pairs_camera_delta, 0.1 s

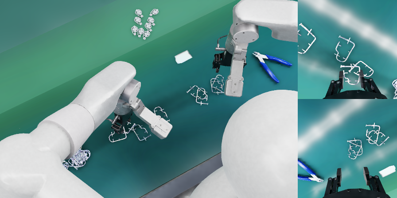R 229 -91 1241, 0 37 93, -100 -5 2, 46. L -73 75 1247, -1 42 91, -48 79 -37, 33. Camera 1221, 0 -37 -93

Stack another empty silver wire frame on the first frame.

R: position x=+0 y=+0 z=+0 rotation rx=+0.0 ry=-0.1 rz=+0.0 grip=-1 | L: position x=+4 y=-2 z=-1 rotation rx=+0.2 ry=+1.2 rz=+1.9 grip=-3
